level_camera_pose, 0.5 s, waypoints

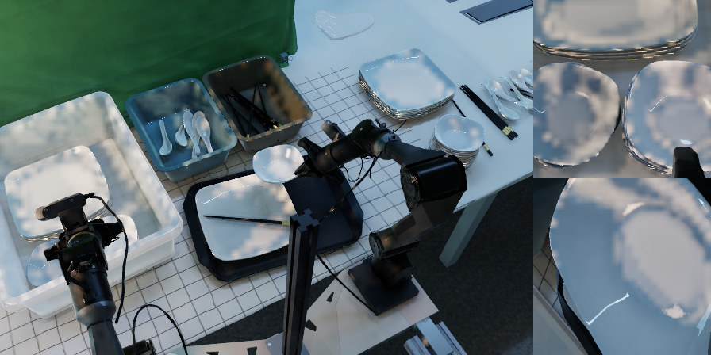R 86 1017 798, -62 77 17, 68 63 -38, 4. L -355 886 541, -30 70 65, 90 -2 44, 29. Camera 1142, 0 79 61, 100 0 0
R521754449438577517568563462004 L411722385470570565590498544029

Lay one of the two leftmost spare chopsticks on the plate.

R538763447444577530562563452000 L411721384468570564589499545030
